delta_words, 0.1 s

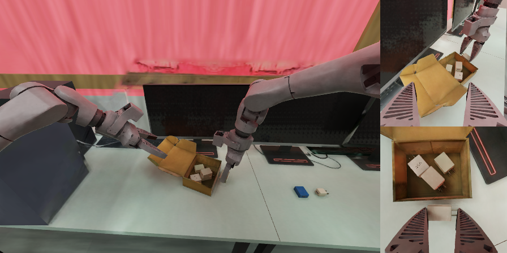R 163 558 473, -12 99 6, 47 0 89, 69. L -126 411 489, 63 71 32, 46 0 -89, 119. Base. Camera 607, 0 54 84, 100 -1 0

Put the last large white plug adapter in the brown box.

R up 12 close 6 L right 0 B500500500
